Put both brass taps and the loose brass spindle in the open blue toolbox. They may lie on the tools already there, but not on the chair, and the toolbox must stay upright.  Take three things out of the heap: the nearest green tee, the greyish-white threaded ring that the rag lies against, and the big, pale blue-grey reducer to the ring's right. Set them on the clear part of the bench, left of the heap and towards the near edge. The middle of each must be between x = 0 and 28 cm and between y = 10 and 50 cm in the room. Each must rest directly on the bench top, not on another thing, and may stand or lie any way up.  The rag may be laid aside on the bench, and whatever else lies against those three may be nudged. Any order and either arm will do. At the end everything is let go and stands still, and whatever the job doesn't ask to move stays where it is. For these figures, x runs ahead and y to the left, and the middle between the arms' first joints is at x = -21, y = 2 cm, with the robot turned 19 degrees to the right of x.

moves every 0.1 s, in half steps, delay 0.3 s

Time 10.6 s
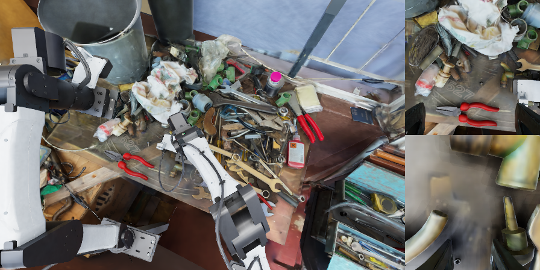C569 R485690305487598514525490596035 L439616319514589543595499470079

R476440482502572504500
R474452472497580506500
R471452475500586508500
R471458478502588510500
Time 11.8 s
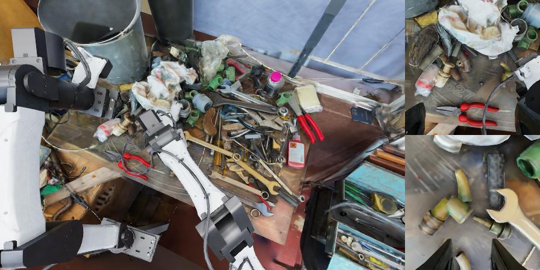C569 R475676311503593537598489518035 L439616319514589543595499470079

R485492475510576515505
R492494473507560510500
R498494473504548507500
R501496473499532501500
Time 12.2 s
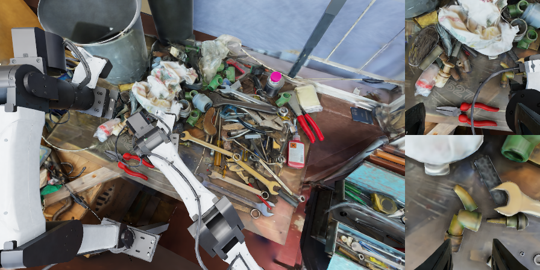C569 R470674313509589544596503474039 L439616319514589543595499470079

R502496472497520497500
R501496470494510494500
R503498467491504492500
R502498466491500492500
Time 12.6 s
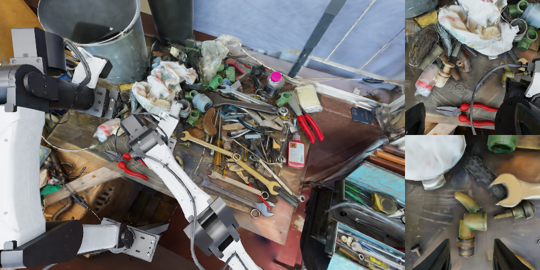C569 R469674314512588546590510458039 L439616319514589543595499470079

R501498467491498492500
R501500467491496489500
R504500470493496490500
R505498477493498493500
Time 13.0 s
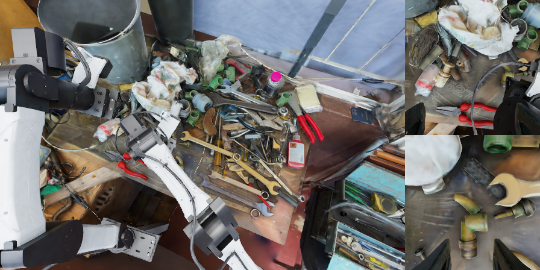C569 R469674313513588546589510455039 L439616319514589543595499470079

R510498487494498494500
R511498494
R507496498
R503494503
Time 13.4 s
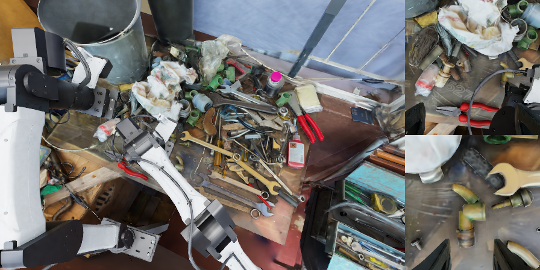C569 R469674310515589543590506457039 L439616319514589543595499470079

R502494504
R500494506
R499496504
hold
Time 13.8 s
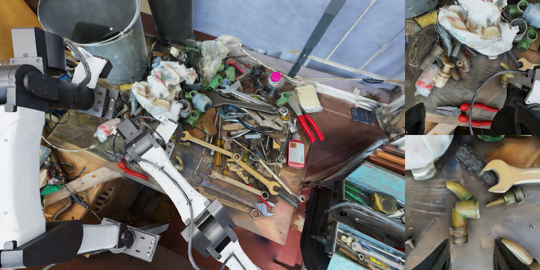C569 R469674309516589543590505457039 L439616319514589543595499470079

hold
hold
hold
hold
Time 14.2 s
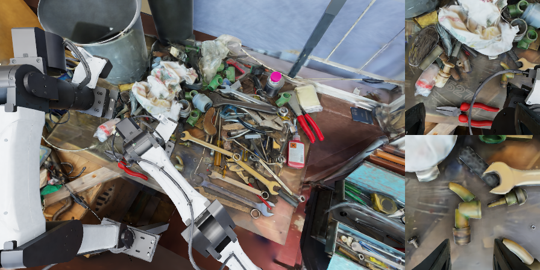C569 R469673309515589543590506457039 L439616319514589543595499470079

hold
R489514506500496497500
R476524513498492496500
R476542516497490494500
R485560507496492493500
R496570496494494492500
R494566494496496496500
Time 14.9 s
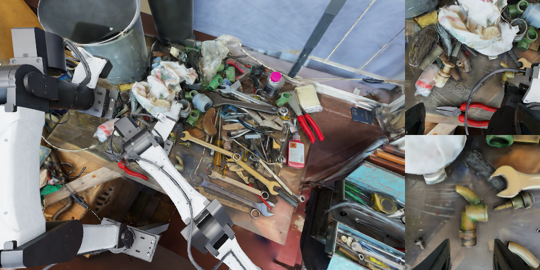C569 R466674313513588546591507459039 L439616319514589543595499470079

R490560499
R487552502
R487544505
R489540500
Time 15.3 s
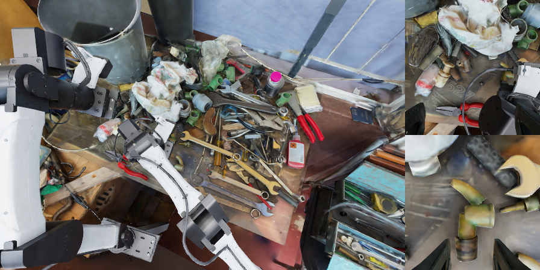C569 R467684312517589542592501461039 L439616319514589543595499470079

R489528500
R490522499
R491516497
R493514496
